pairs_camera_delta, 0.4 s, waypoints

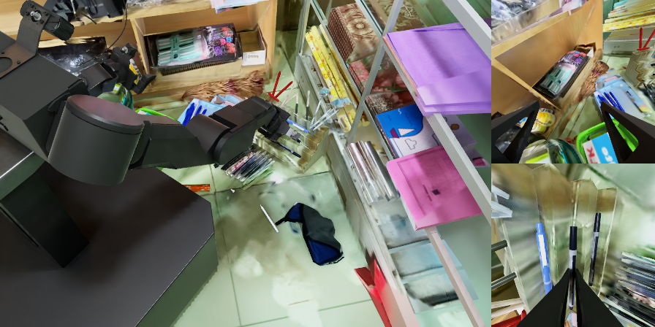R 126 -110 1394, 41 24 88, -56 83 3, 9. L -329 -310 1312, 54 -38 75, 69 71 -13, 99. Camera 1181, 0 -58 -81

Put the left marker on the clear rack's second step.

R: position x=+2 y=+5 z=+6 rotation rx=+1.3 ry=+1.2 rz=-1.5 grip=-6
